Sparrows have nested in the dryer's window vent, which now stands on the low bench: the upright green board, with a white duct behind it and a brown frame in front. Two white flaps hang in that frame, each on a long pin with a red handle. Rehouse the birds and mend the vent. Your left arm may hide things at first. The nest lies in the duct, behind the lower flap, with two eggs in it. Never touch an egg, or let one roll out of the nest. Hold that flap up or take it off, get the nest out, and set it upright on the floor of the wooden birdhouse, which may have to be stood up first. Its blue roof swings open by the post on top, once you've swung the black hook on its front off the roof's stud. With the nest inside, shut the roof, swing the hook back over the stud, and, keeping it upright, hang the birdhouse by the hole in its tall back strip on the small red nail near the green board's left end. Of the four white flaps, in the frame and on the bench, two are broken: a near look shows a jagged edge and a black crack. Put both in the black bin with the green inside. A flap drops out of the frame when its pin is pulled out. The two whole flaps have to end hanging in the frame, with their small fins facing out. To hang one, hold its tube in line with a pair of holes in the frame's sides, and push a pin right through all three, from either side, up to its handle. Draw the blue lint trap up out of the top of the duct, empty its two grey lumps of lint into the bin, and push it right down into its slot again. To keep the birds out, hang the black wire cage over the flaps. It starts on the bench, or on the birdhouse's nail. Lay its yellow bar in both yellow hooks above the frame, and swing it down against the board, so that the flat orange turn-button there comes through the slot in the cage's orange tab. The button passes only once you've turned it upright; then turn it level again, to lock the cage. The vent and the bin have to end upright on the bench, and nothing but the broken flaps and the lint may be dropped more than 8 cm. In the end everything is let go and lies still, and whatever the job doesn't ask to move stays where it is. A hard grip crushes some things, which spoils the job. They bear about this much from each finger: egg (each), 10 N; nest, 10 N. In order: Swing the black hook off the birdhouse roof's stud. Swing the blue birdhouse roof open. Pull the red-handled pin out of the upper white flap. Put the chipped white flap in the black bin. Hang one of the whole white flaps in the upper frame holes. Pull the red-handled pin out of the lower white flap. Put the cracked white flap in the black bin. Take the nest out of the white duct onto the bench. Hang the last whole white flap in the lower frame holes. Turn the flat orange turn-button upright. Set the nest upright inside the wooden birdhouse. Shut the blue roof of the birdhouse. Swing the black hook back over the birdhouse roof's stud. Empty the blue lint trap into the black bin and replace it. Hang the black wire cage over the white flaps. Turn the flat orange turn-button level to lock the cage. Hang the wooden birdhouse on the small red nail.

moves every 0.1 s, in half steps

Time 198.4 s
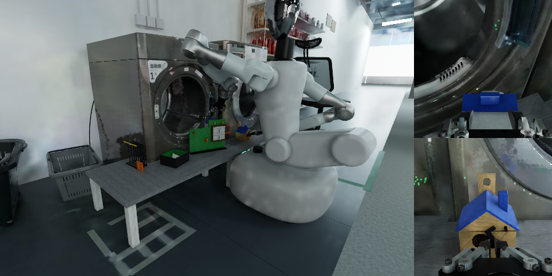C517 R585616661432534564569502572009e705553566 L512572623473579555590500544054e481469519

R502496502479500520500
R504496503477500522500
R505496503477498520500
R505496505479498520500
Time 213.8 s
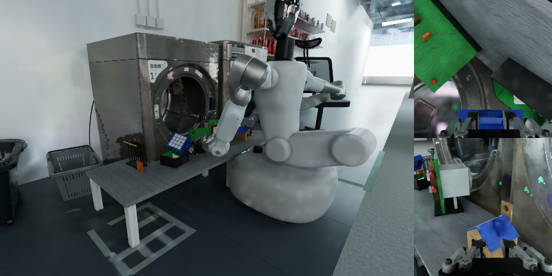C517 R605594672408538485484499599029e718528616 L472599539449529581453569445034e534499435

L498496502
hold
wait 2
L498488502505496485490
L495476505512490470490
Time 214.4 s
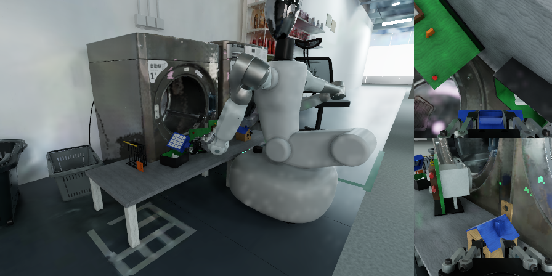C517 R605594672408538485484499599029e718528616 L471597540449531581460574447034e536498434

L493468503515488468490
L496472499513488468490
L495470497513488468490
L494472499513488466490
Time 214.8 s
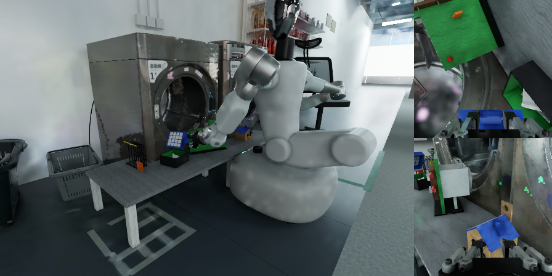C517 R605594672408538485484499599029e718528616 L470591541451534580484587453034e542495433

L494472499513488466490
L494470499513488468490e514474501
L494472499513488468490e510472502
L500478500511490466490
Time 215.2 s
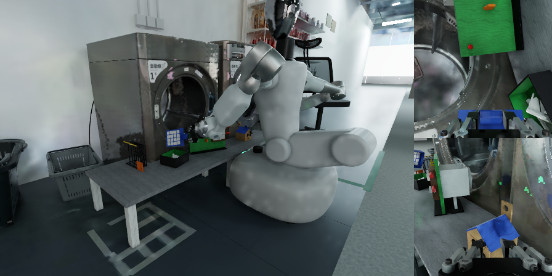C517 R605594672408538485484499599029e718528616 L468585542453538580511592462034e546491433

L498476502511490466490
L495472503513490468490
L496472507513488468490
L496472509513488468490
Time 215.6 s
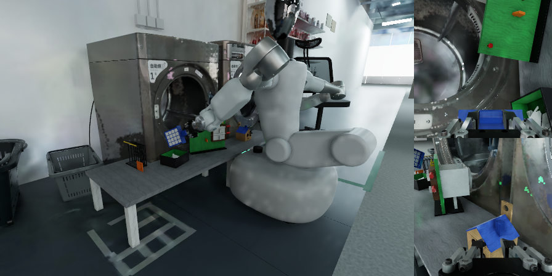C517 R605594672408538485484499599029e718528616 L467579543456541579536589474034e549489433

L499468516513490468490
L498470518511488468490e495476505
L503468525511488468490e491476506
L508474528511490466490
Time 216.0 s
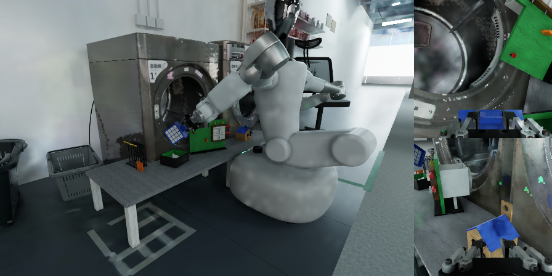C517 R605594672408538485484499599029e718528616 L466572547458544579559579487034e549486433

L507474534511490466490
L506470538509488467490
L508468542511488468490
L509466545511490468490
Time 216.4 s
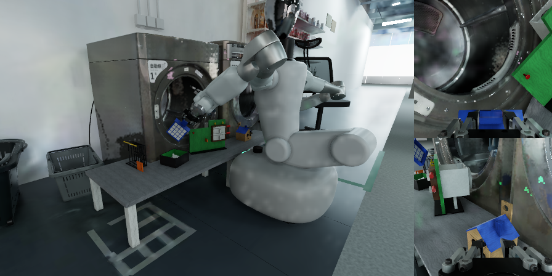C517 R605594672408538485484499599029e718528616 L467566554462548579578562500034e547485434

L507466544511490468490
L505464546513490468490
L505464546513490468490
L505462546512488470490e473506505
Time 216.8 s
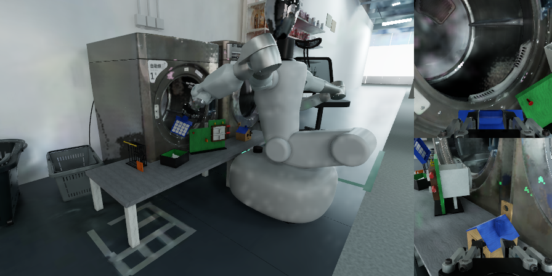C517 R605594672408538485484499599029e718528616 L467560561466551579591540513034e543487434

L504460548512488470490e473508505
L507468544511490468490
L509466547511490468490
L506460550513488468490
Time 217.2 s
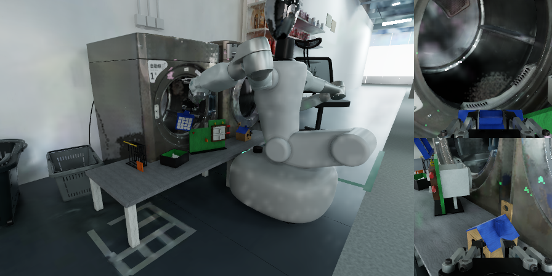C517 R605594672408538486484499599029e718528616 L468554569471553580596515525034e538490435

L512460560510486469490
L518462569506486471490
L520472553505496485490
L525478556502498492490
